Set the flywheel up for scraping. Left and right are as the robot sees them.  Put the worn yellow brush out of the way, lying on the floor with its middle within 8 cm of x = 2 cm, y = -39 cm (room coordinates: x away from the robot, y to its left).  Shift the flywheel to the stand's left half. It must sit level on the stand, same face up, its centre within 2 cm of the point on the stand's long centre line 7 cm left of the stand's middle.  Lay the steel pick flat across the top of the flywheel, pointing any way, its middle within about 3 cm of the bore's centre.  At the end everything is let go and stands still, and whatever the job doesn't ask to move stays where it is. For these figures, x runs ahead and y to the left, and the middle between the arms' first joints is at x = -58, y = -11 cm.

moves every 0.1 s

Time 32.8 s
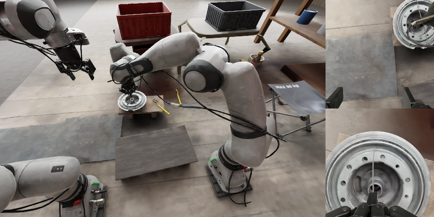C551 R443667410500600500594499535003e539566346 L402604376500600501600500501089e403537255

R501518500
R499514501
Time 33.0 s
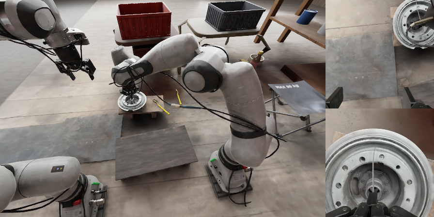C551 R443670410500600500594500535003e539566346 L402604376500600501600500501089e403537255

R499509501
R499508501
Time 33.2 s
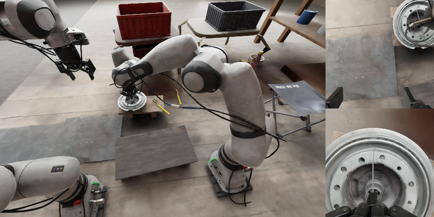C551 R443672410500600500594500535003e538567347 L402604376500600501600500501089e403537255

R499505500
R499503501
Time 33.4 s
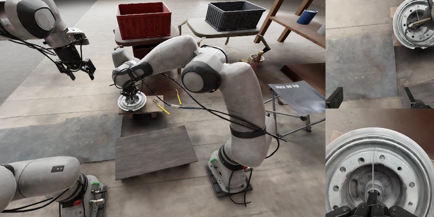C551 R443673410500600500594500535003e538567347 L402604376500600501600500501089e403537255

R499502501499500500514
R499502501499500500507
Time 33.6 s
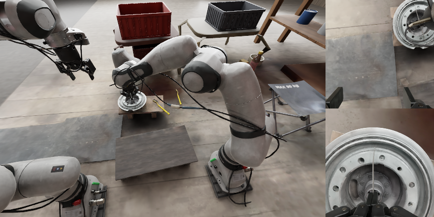C551 R443673410500600500594500535008e538567347 L402604376500600501600500501089e403537255

R499501500499500500522
R499501499500500501513
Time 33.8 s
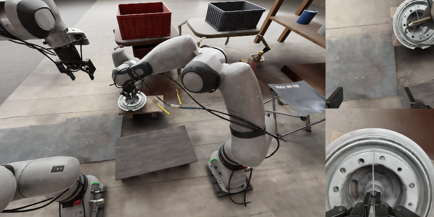C551 R443673410500600500594500535012e538568347 L402604376500600501600500501089e403537255

R500491499500500500515
R500481500500500500506
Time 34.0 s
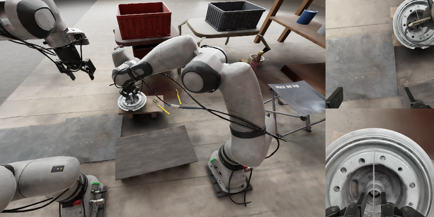C551 R443671410500600500594500535026e539567347 L402604376500600501600500501089e403537255

R502462496500500500524
R504451492500500500523
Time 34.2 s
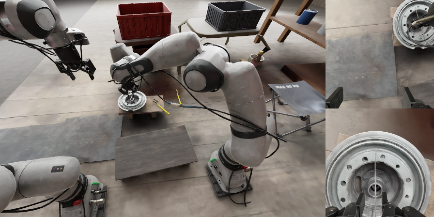C551 R443663410500600500594500535034e540564345 L402604376500600501600500501089e403537255

R507448483499500500540
R509451479499500499540
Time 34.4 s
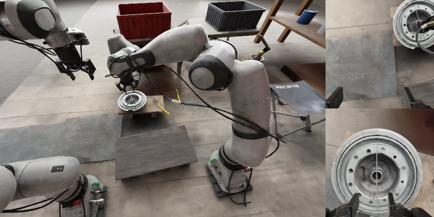C551 R444652406500600500594500535051e543559342 L402604376500600501600500501089e403537255

R508462480500500499540
R507468484500500500534
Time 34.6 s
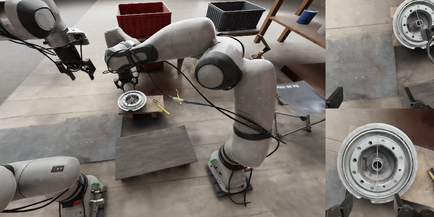C551 R446644402500600500593500536068e546556339 L402604376500600501600500501089e403537255

R504485493500500500526
R503495499500501500517
